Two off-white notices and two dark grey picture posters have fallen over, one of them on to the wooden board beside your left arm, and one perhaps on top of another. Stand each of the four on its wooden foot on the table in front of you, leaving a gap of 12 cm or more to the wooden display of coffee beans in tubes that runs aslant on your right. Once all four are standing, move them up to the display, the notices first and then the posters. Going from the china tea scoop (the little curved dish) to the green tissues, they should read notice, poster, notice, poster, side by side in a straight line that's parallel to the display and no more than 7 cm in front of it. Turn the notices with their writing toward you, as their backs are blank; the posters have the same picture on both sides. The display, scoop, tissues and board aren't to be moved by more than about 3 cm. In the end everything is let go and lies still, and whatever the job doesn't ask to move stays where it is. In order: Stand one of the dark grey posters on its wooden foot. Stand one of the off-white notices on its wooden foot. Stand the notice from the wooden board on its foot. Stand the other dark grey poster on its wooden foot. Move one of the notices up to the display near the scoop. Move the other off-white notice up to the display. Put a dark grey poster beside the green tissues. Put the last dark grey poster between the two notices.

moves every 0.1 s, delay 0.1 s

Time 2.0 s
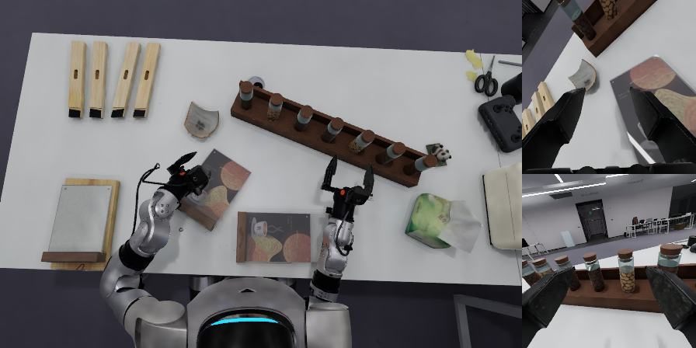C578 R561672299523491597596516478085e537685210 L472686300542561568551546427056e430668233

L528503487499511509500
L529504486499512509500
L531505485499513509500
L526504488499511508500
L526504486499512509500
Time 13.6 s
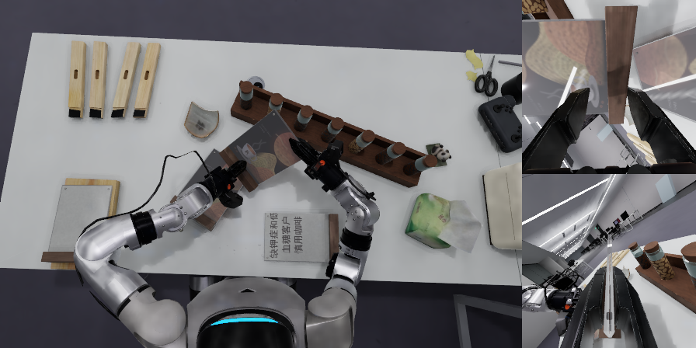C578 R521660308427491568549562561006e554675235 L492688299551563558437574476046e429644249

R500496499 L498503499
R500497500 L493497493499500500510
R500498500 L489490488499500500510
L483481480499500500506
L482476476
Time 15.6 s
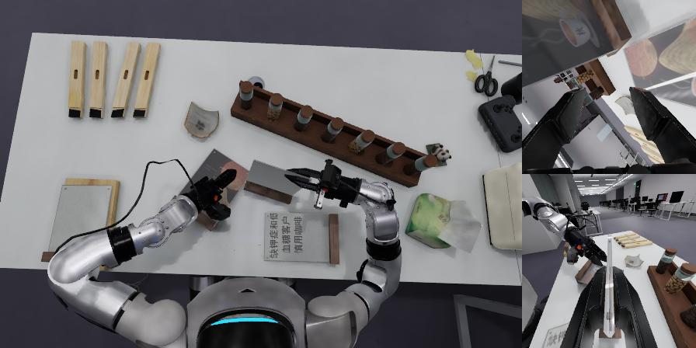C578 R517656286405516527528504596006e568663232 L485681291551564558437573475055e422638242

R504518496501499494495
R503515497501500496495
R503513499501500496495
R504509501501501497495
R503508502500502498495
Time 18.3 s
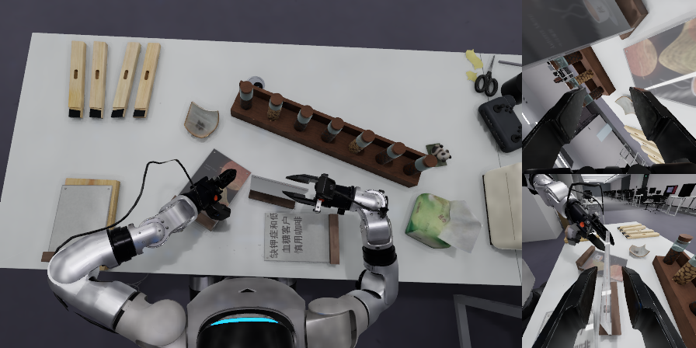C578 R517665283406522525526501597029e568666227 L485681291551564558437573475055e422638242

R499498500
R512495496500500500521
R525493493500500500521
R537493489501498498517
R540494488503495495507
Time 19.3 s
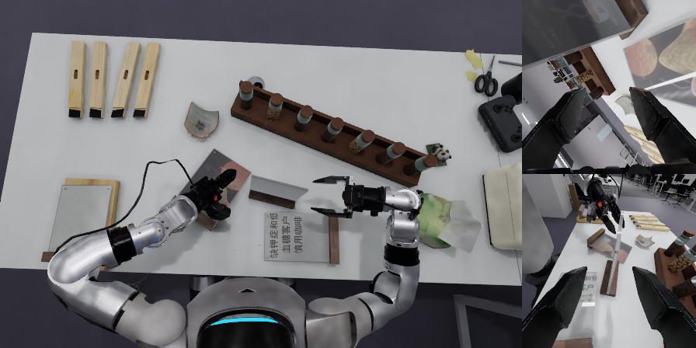C578 R535667276409541508504489599055e573657227 L485681291551564558437573475055e422638242

R509518493505483486500
R510519492505484485500
R510519492505484485500
R509520492505484485500
R510520492505484485500
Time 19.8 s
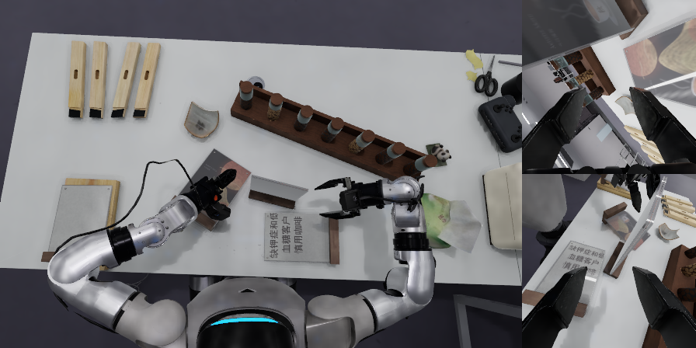C578 R538675273423563490472481594055e575646232 L485681291551564558437573475055e422638242

R511520491505484485500
R513520492505484484500
R513518491505484484500
R513517491506484484500
R513514491507483485500
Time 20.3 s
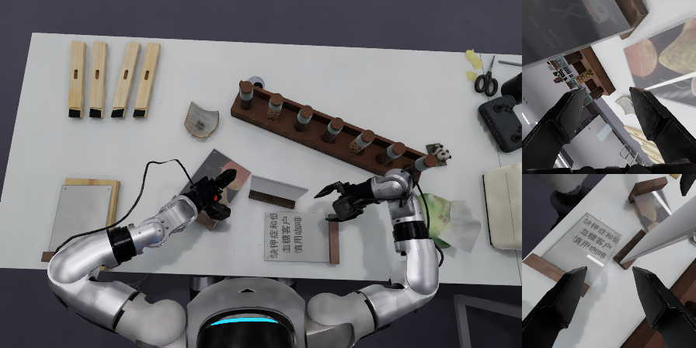C578 R542682270441578480448482583055e574642235 L485681291551564558437573475055e422638242

R512510491508482486500
R512506491508481487500
R512505490507481488500
R511503489507480489500
R511503488507480489500
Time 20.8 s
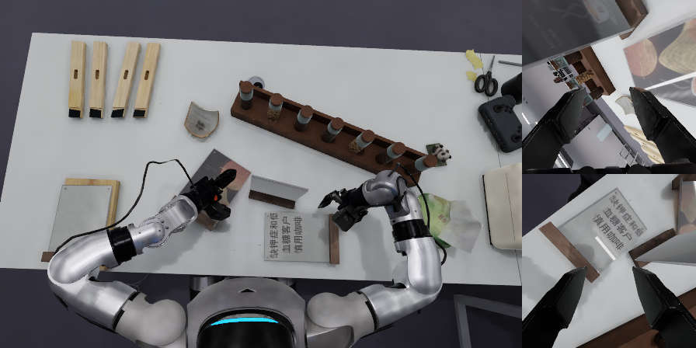C578 R547685265462589475423485562055e574639235 L485681291551564558437573475055e422638242

R511502488508480489500
R511501489508479490500e501484495
R511500490508479490500e501483495
R511503487507479490500
R510507485505480490500
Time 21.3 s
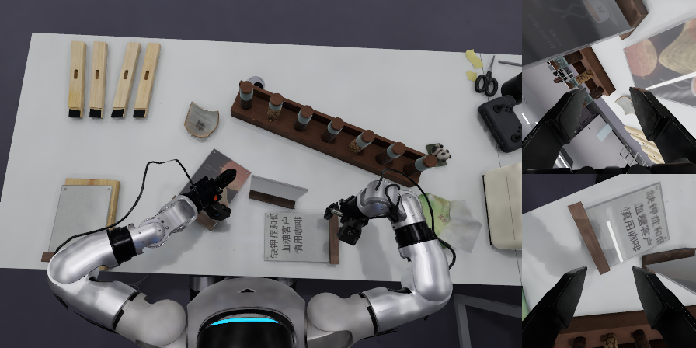C578 R551685260484596478406492534055e575634233 L485681291551564558437573475055e422638242

R510505489506481491500
R506502494505487494500
R505504496504491495500
R503506498504493496500
R503507498504493496500e500494498
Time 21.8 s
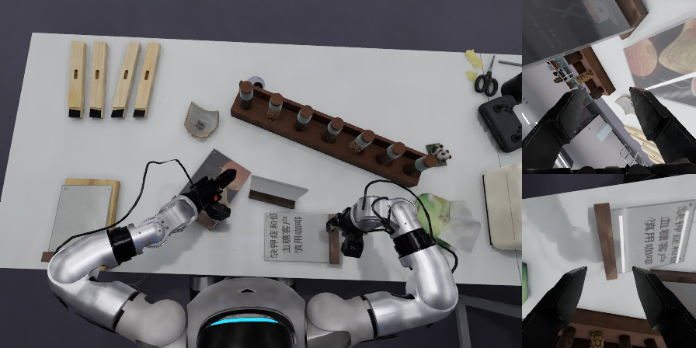C578 R554687256497598482401500513055e576632231 L485681291551564558437573475055e422638242

R503507498504493496500e500494498
R505508496502493496500
R504509495501495497500
R503504498501498498500
R502501500
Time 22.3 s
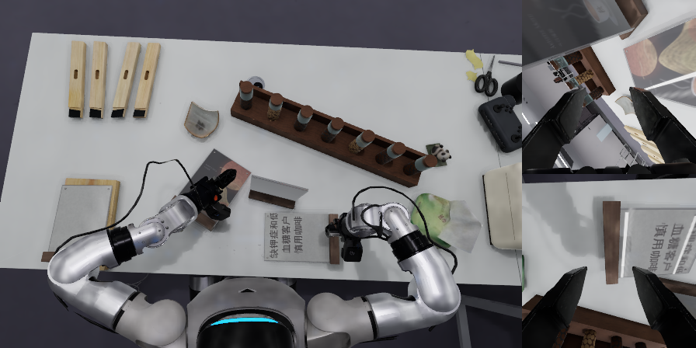C578 R555690255503599486400503503055e576631230 L485681291551564558437573475055e422638242

hold
R501500502
R501500502
hold
hold
hold
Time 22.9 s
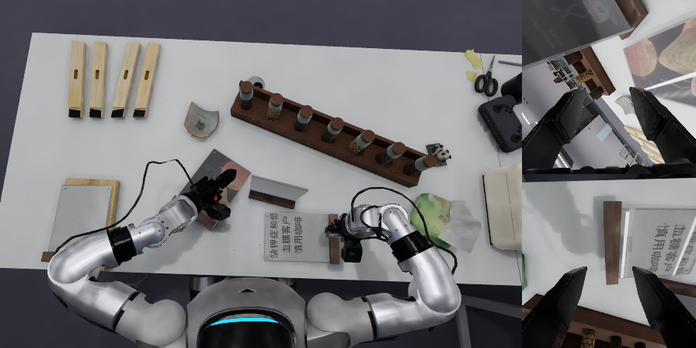C578 R555690255503599486400504504055e576632230 L485681291551564558437573475055e422638242

hold
R500509500499500499500
R500517500498499499500
R499524500497499499495
R500525500497499499495
R501522499
R502518499
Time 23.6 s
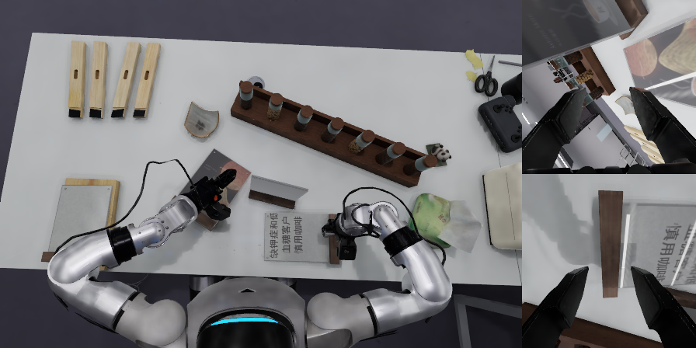C578 R554699255504598483400505502051e575636233 L485681291551564558437573475055e422638242

R502513498
R500511499
R500506500500500500460
R499502501500500500460
R500500500500500500462
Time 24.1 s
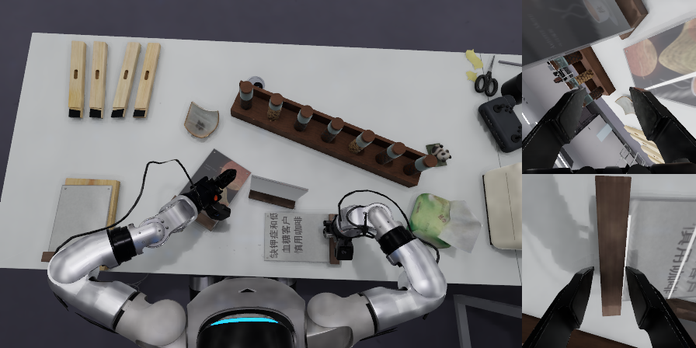C578 R554703255504598483400505503024e575638233 L485681291551564558437573475055e422638241

R499500500500500500477
R499500500500500500477
R499500500500500500477
R500487498503499503490 L492493496495497495495
R500473496505499505490 L485485492490495490495
R496461498509498508490 L484480492488494487500
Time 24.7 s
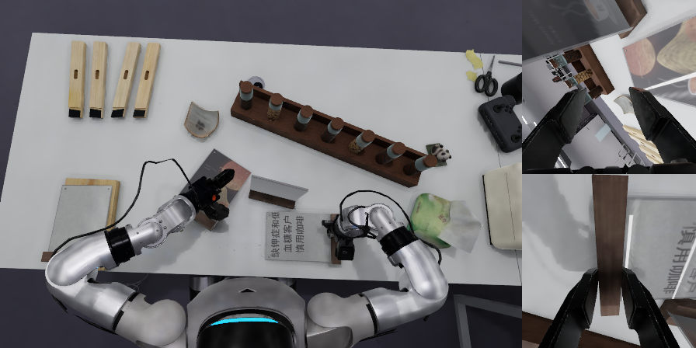C578 R557699254505599486400505505024e575635231 L481679291551564557441574469051e421636239

R488459501510497511490 L490479493488496486500
R487460504511497511490 L491480497489496488500
R483458509513497513490 L486477501488494487500
R480455513515496515490 L484474502486493485500
R476453518516496516490 L482471504485492484500
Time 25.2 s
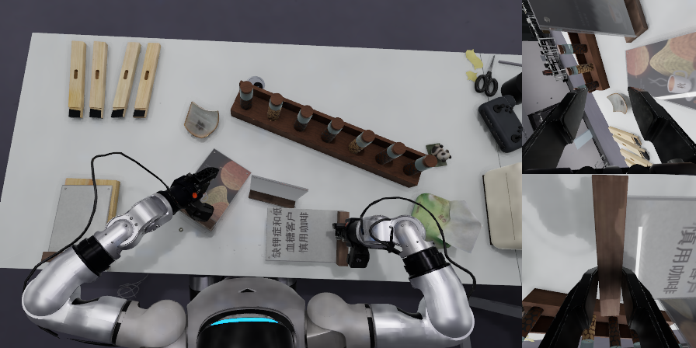C578 R552679257487599505401487500024e575623221 L475669289559563550460577449051e418630231

R475454519516497516490 L482469505484492483500
R476455521517498516490 L482469506484492483500
R477455521518499516490 L481468507484491482500
R477456522518498516490 L481467507485491482500
R477456523517498517490 L480466507485491482500
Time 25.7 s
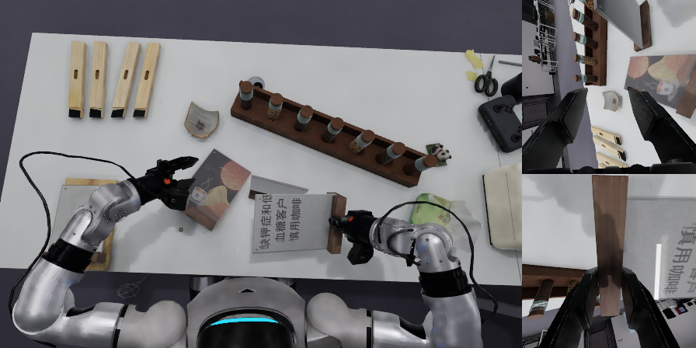C578 R543663265468591526405469492024e574619217 L467658291567560544483570431051e418628228

R476456524517499517490 L480466508485491483500
R476455525518499517490 L480466508485491483500
R475457527519499516490 L482466508485491483500
R474458530520500516490 L484466508484491482500
R475466534519501515490 L488468508485491483500
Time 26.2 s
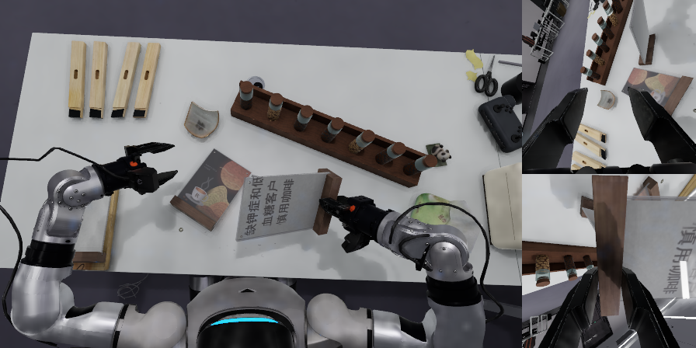C578 R533646275449574545414453480024e574619218 L459645294574554540507554416051e419626229

R476473537518502513490 L490470507485491485500
R480481531514502510490 L493477505488493489500
R482488532514503507490 L498478505488494490500
R482495535513504506490 L502478505488494490500
R480498537513504506490 L505477506488494490500
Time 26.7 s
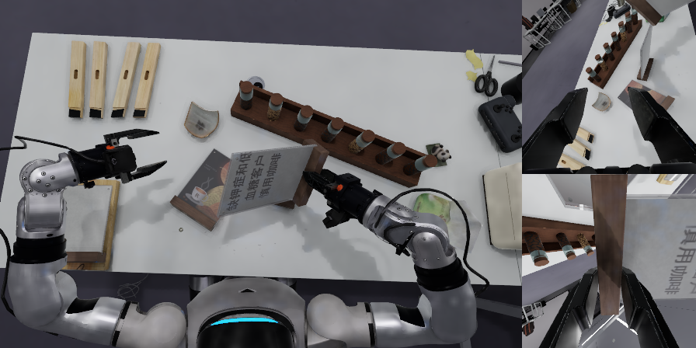C578 R524642288442557558420447472023e574624226 L458634296578549539523536410051e420624233

R483501539513506505490 L508479505487493492500
R485503540513507504490 L513480505487493493500
R484504540513507504490e493528532 L516480505487494493500
R485504540513507504490e490529532 L520480506485493493500
R485501540514507504490 L523478507484493494500
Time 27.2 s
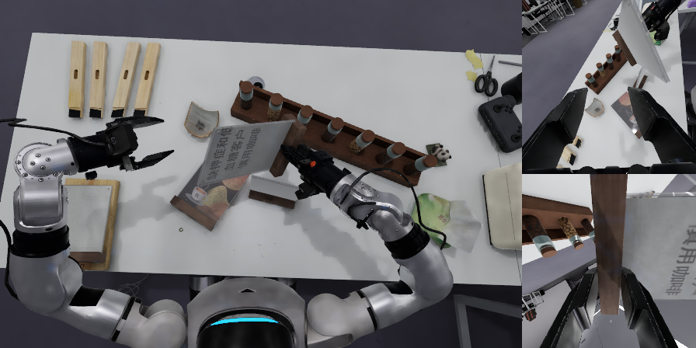C578 R514649302442546568422446470023e573633238 L464625299579548538534518408051e425620239

R490494537515507503490 L520481506485493495500
R496494524510505502490 L517486507485492496500
R501490512507503501490 L515489507485492496500
R501487505505501501490 L516489507487493496500
R498487503504500502490 L512492506489494497500
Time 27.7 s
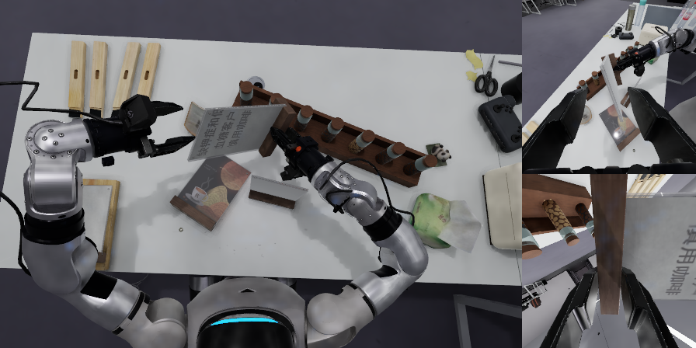C578 R512651311446539575420447470023e569640245 L474616301580549535542497409051e433613245

R498487503504500502490 L510497506490495498500
R498487502504500502490 L507500506491495498500
R498489502504500502490 L506502506492496498500
R498492501503500501490 L506502505494496499500
R499495501 L506501504494496499500
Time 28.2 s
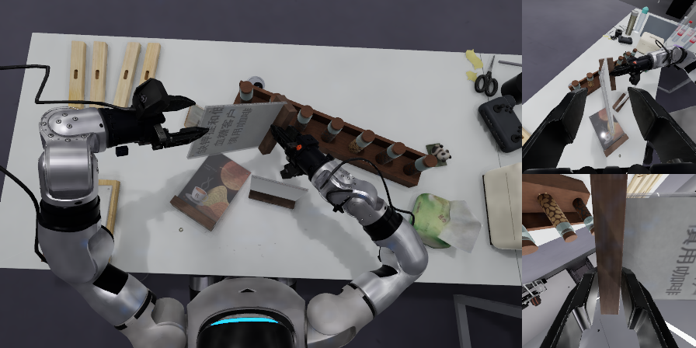C578 R512648312446536576421447469023e569640245 L478615303580550533546485413051e439610249

R499498500 L507501504494497499500
L506501505494497499500
L503501504496497500500
L501501502
hold
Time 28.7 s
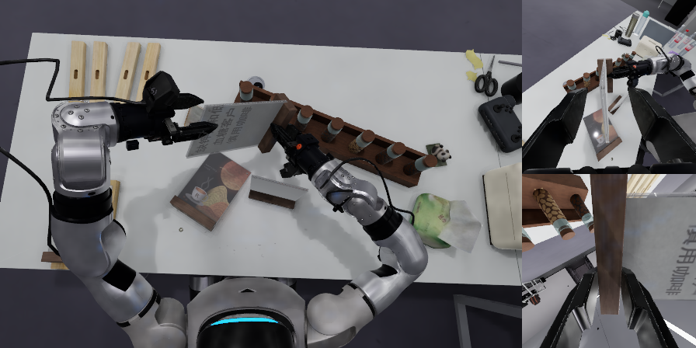C578 R511648312446535577421447469023e569639245 L481616304580551532548478415051e443609251

hold
hold
hold
hold
hold
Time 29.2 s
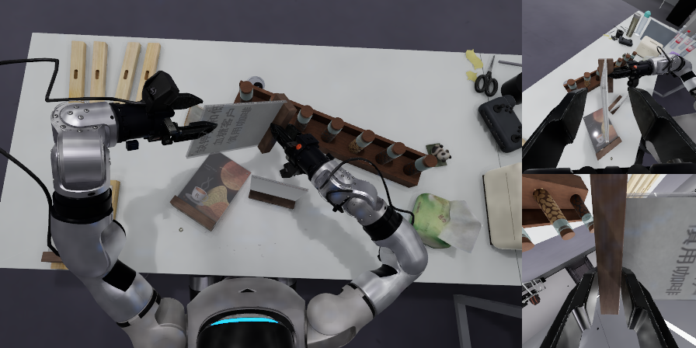C578 R511648312446535577421447469023e569639245 L481616304579551533549479415051e443609251

hold
L508508503500500502500
L516516507501501503500
L522519507500501502486
L524516506500502501486
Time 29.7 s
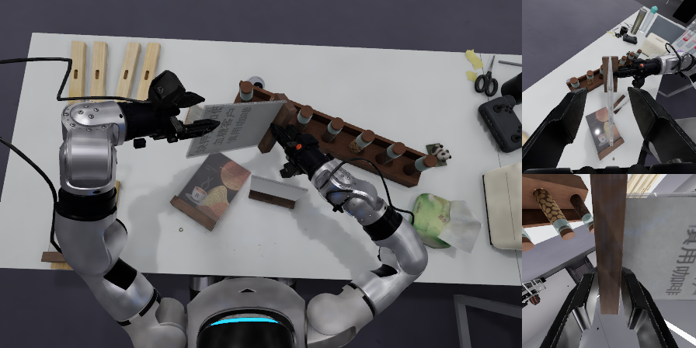C578 R511648312446535577421447469023e569639245 L484621307577555534551481416045e444611252

L520510504500501500492
L515507503
L509502501500501499462
L505500500500501498462
L502499499500501498476
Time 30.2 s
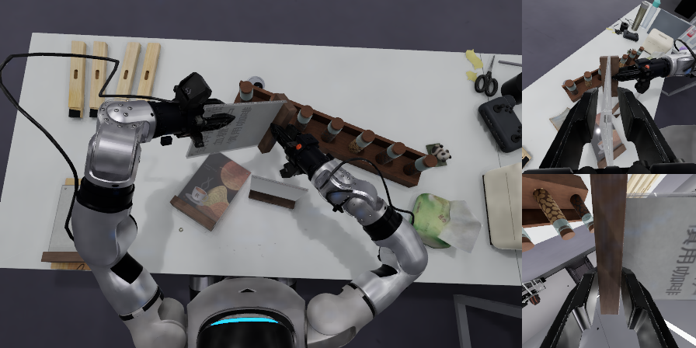C578 R511648312446535577421447469023e569639245 L490624308577555533550481416007e445613254

L501499500501501499493
L501499501501500500494
L501499501501500500494
R500501499500500500525
R500500499500500500525
R500501499500499500520
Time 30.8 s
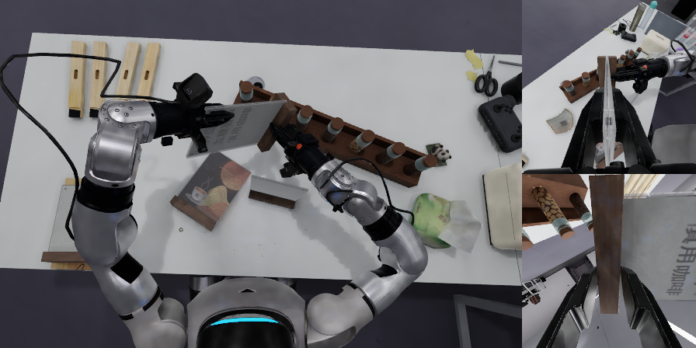C578 R511646312446533577422447468043e569639245 L489625309576555534551481416006e445613254

R501504500 L501497498
R502504500 L501498498
R502504500 L500498499
R501503500 L499498500
R506499492499500500510
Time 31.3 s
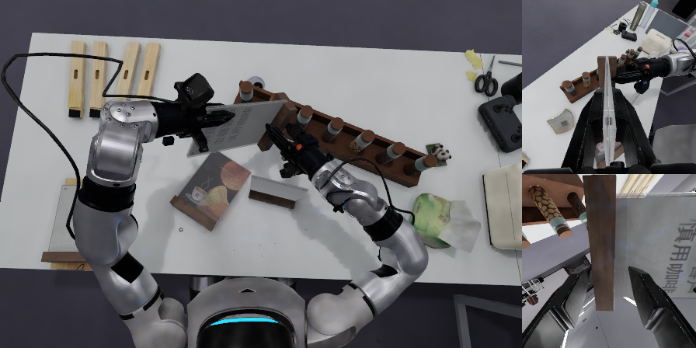C578 R511647312445534576422447467046e570638243 L490624308577555532549481415006e446613254

R511495485499500500510
R515488474500500500506
R514484468
R508487476
R499490488501498502500 L499503501501502508494
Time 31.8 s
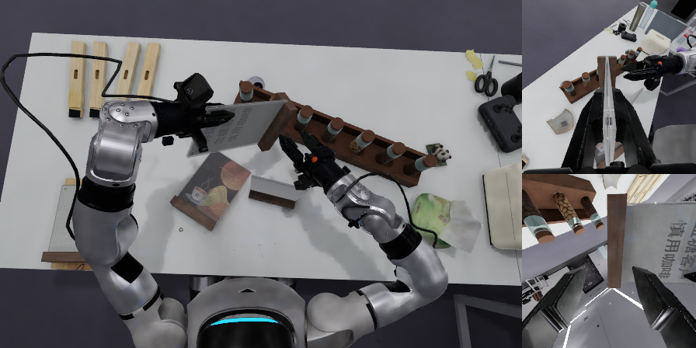C578 R520644303449536578419449470055e574635236 L490624308577555532549480415006e447612255

R494495497500498503500 L499506502502504516494
R498498499 L491516504502504523494
L483525504501503525494
L474532503501502525494
L473534500502503525494
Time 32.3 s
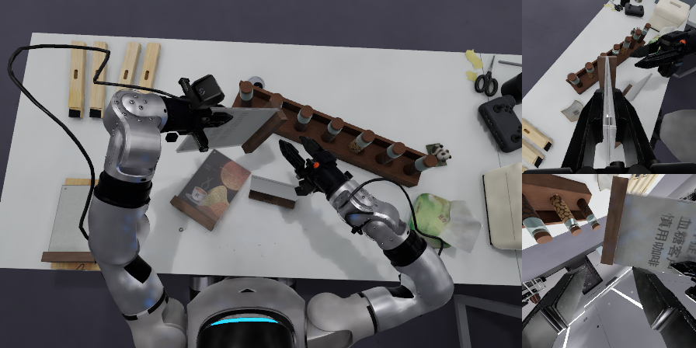C578 R518643302446535577421447469055e575633234 L487629308562573529546496411006e451610255

L472537497502505525494
L470539497501505526494
L469540498501505525494
L469539498502504525494
L478527500502502517494
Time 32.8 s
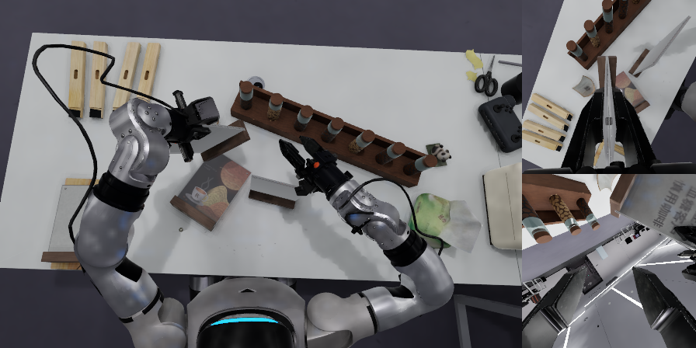C578 R518643302446535577421447469055e575633234 L475644306537590525536511407006e445612254

L479526499502503518494
L476529499501503519494
L477525500501502516494
L476525500501503517494
L474527499502505519494
